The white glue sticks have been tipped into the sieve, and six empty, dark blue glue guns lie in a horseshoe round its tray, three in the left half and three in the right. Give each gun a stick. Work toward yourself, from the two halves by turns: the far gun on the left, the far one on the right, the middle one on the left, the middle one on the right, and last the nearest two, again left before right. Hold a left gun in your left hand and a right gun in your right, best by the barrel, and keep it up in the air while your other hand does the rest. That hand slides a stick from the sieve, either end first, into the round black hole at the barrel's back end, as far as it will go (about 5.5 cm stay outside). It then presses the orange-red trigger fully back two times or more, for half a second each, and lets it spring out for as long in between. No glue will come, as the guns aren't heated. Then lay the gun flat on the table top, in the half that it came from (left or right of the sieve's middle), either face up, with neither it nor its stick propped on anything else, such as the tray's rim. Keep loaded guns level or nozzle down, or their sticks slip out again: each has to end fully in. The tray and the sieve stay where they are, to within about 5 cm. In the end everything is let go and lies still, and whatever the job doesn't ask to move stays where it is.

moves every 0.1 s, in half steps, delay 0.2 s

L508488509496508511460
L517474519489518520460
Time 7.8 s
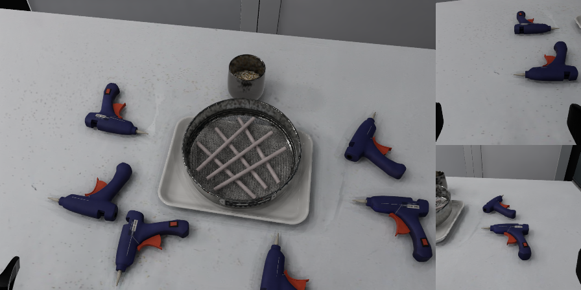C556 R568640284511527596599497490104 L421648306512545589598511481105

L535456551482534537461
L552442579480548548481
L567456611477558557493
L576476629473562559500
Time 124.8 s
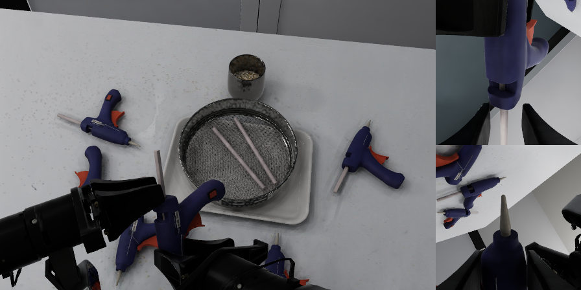C556 R483636301426544552432453444030 L482622314591502541468566568025

R497500496 L501488504
R514516510489514496490 L501490504
R532534523479528493490 L501492504
R570562541462556490490 L486488502
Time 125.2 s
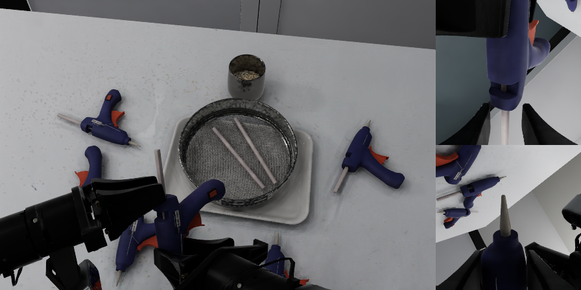C556 R483636302427544552432453444030 L482621314591502541468566568025

R598584553449576488490 L474482502
R622594551443592489490 L454474516492490499500
R635594543442598491490 L439468526482484503500
R638584528449604496490 L437460549465462498540
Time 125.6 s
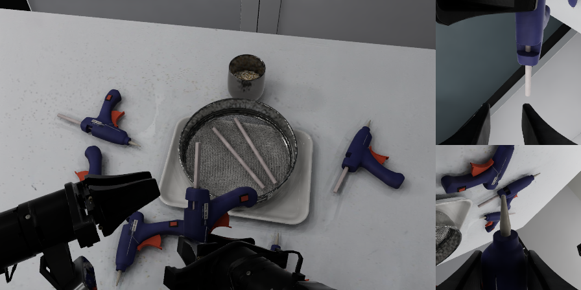C556 R494645309448559562417447482030 L479619315591501542468567567025

R638576516453608498490 L438458567450444492540
R636564502460610501490 L433456582444430481536
R634556490464610500490 L421454588443422473517
R625550473466612504490 L417478597444418481506
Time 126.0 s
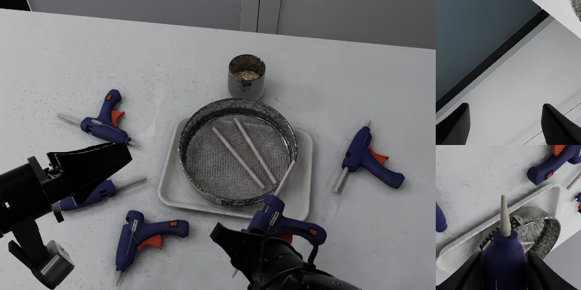C556 R514655313484576564425449542030 L470610323577509563456579542070

R619546462468614505490 L418504603444418493500
R607540446471614507490 L437564596439430524500
R595536438473616507490 L456612586431446548500
R577532426475616508490 L480640540424470565500
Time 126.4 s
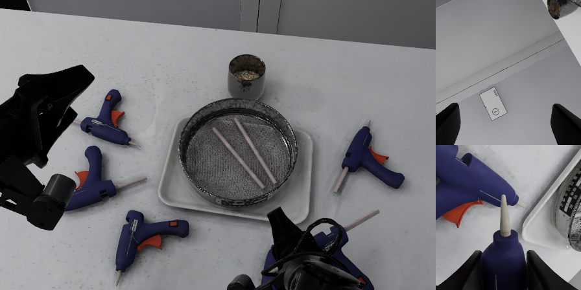C556 R532661310514585550467456584030 L458605338545526586453588498076

R564530421475616508490 L495640497419490572500
R543526416476614512490 L512610439418512570500
R524522415476614514490 L520586403420528566500
R498520417477612518490 L521566391428536555500
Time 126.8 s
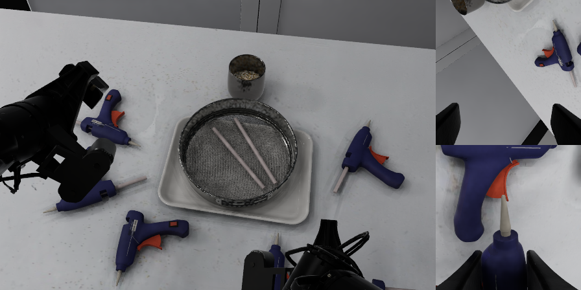C556 R540665299530592525527467590030 L457625342516572568428555459076

R481518420475612522490 L519556395435538545500
R456512430474610527490 L510552438458526529500
R439508439475608531490 L506552473476514516500
R418500455476606536490 L501538496491506508500
